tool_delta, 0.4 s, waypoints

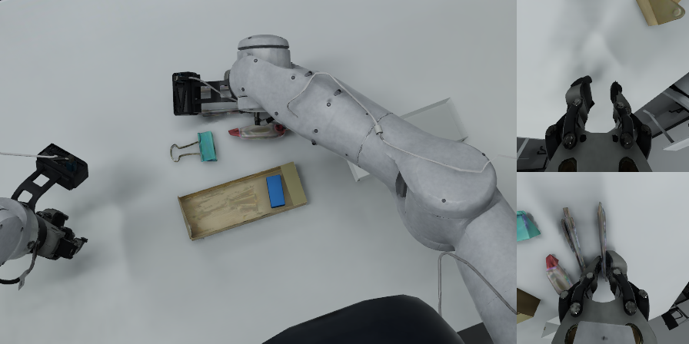R -32 1247 407, -18 96 23, -5 -24 97, 7. L -286 1133 134, 24 97 6, 86 -18 -48, 30. Camera 1259, 0 98 20, 100 0 0

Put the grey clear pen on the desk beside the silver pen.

R502501499500500500493 L500500500500500500499
